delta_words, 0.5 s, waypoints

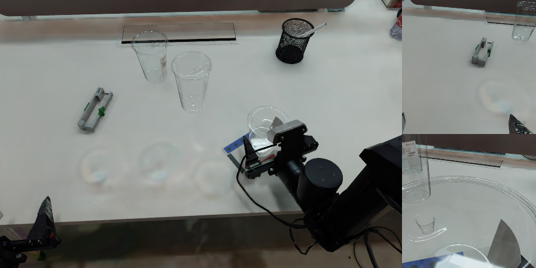R 145 543 343, -38 14 92, 93 0 38, 87. L -315 482 156, -7 24 97, 100 -5 9, 88. Camera 604, 0 84 54, 100 0 0

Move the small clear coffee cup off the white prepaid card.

R right 1 down 4 tipnear 1 cw 1 close 13
